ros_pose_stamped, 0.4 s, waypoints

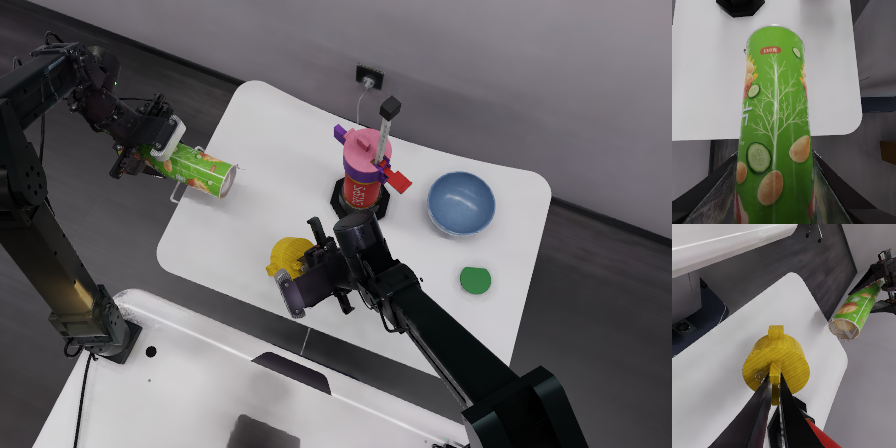R 225 44 125, 2 69 -73, 61 56 55, 10. L 326 356 111, -2 -50 -87, -100 3 0, 68. Camera 75 -68 912, 28 10 -95, 34 -94 0
right_pose: {position: {x: 0.2253, y: 0.0444, z: 0.1247}, orientation: {x: -0.306, y: -0.877, z: -0.353, w: 0.110}}
right_gripper: {position: 0.0102}
left_pose: {position: {x: 0.3262, y: 0.3560, z: 0.1114}, orientation: {x: 0.671, y: -0.695, z: 0.180, w: 0.186}}
left_gripper: {position: 0.0681}

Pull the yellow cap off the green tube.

right_pose: {position: {x: 0.2258, y: 0.0043, z: 0.1154}, orientation: {x: -0.134, y: -0.964, z: -0.226, w: 0.038}}
right_gripper: {position: 0.0000}
left_gripper: {position: 0.0268}
